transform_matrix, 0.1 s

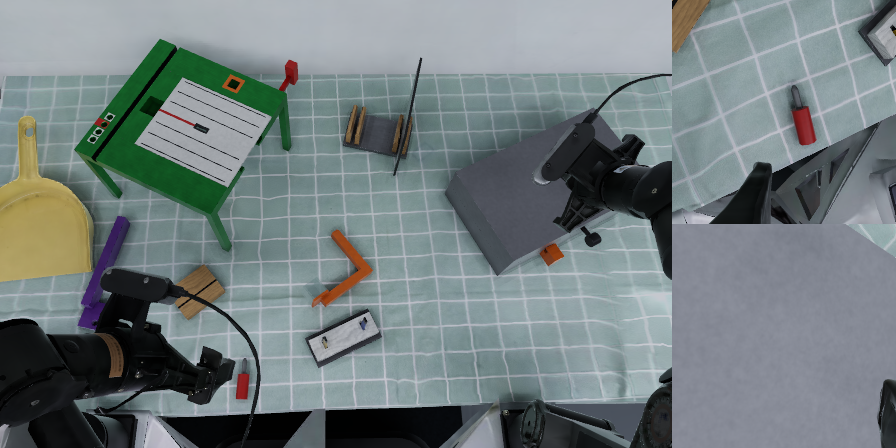R 340 -358 173, 53 2 -85, 68 -60 41, 0. L 91 154 202, 16 -38 -91, -30 -90 32, 99. Camera 0 2 847, 37 -3 -93, -1 -100 3
right matrix: 0.504 0.681 0.531 0.340 0.797 -0.604 0.018 -0.358 0.333 0.414 -0.847 0.173; gripper: 0.000
left matrix: 0.940 -0.302 0.161 0.091 -0.224 -0.899 -0.376 0.154 0.258 0.318 -0.912 0.202; gripper: 0.099

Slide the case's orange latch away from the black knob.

right matrix: 0.726 0.587 0.357 0.282 0.610 -0.790 0.058 -0.392 0.316 0.176 -0.932 0.126
left matrix: 0.940 -0.301 0.161 0.091 -0.224 -0.899 -0.377 0.154 0.258 0.318 -0.912 0.202
